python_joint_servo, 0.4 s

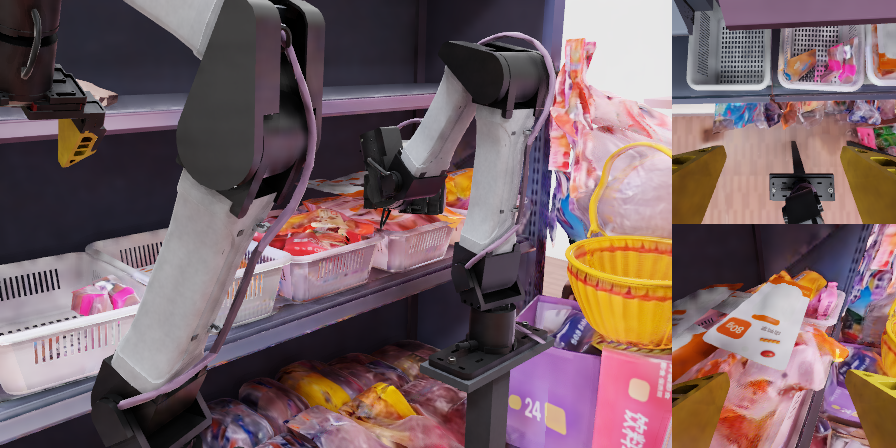R joints -11 84 30 32 48 16, 324 -442 156, 45 -86 -25, -88 -47 2, 93. L joints 20 62 91 -91 9 19, 190 292 319, 49 1 -87, -2 -100 -2, 94. Camera -482 489 412, 71 -66 -25, -68 -73 0
right.servo_j([-0.199, 1.460, 0.527, 0.554, 0.845, 0.273])
right.gripper.move(0.093)
left.servo_j([0.353, 1.085, 1.593, -1.591, 0.161, 0.337])
left.gripper.move(0.094)

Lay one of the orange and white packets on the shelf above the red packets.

right.servo_j([-0.106, 1.445, 0.564, 0.559, 0.840, 0.233])
right.gripper.move(0.094)
